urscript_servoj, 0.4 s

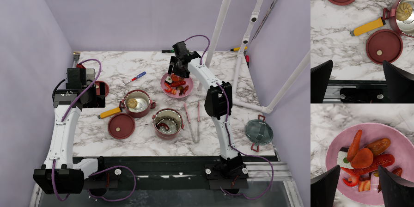R joints 21 140 131 -52 7 32, 525 -91 75, 49 7 -87, -16 -97 -16, 68. L joints -1 67 73 -62 -1 0, 259 310 225, 57 1 -82, 2 -100 0, 86. Camera -169 51 972, 49 -2 -87, -1 -100 1
servoj([0.3742, 2.4409, 2.2856, -0.9071, 0.1233, 0.5585]) # right
rq_move(54) # right
servoj([-0.0101, 1.1610, 1.2676, -1.0788, -0.0206, -0.0024]) # left
rq_move(0) # left

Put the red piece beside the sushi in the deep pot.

servoj([0.3705, 2.4943, 2.2707, -0.8252, 0.1134, 0.5192]) # right
rq_move(62) # right
